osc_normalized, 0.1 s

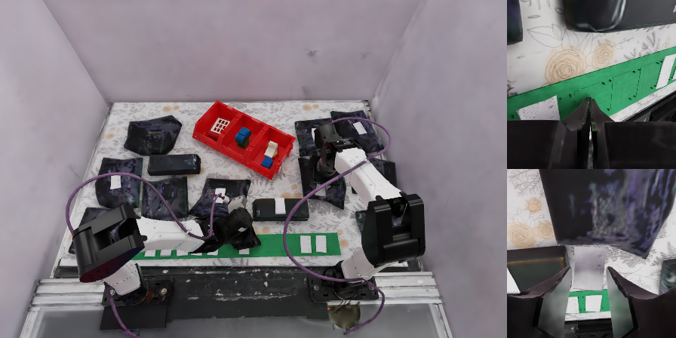R 303 -265 96, 28 -6 -96, -8 -100 3, 36. L 145 -54 17, 33 -54 -77, 0 -82 58, 0. Camera -126 -34 912, 52 -1 -85, -2 -100 0

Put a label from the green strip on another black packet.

[0.055, -0.036, -0.060, 0.002, -0.003, 0.007, 0.44, 0.000, 0.000, 0.000, 0.000, 0.000, 0.000, 1.00]
